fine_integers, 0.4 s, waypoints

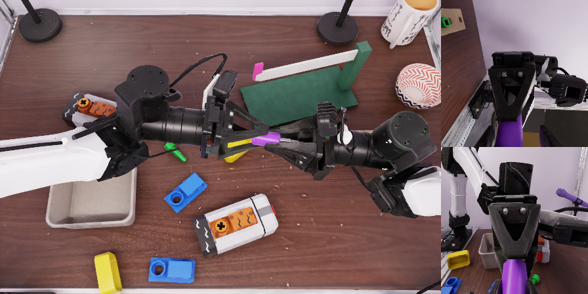R 254 -85 219, 8 99 7, 100 -9 2, 21. L 259 -61 228, -8 -99 -9, -4 -8 100, 40. Camera 3 0 723, 43 0 -90, 0 -100 0
25434,-8461,21948,-12059,-11317,-13236,2137,25856,-6064,22831,16555,-877,-345,3992

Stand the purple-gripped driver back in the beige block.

25970,-8981,21178,-12658,-11176,-13169,0,25770,-379,22917,16608,-923,-542,4044
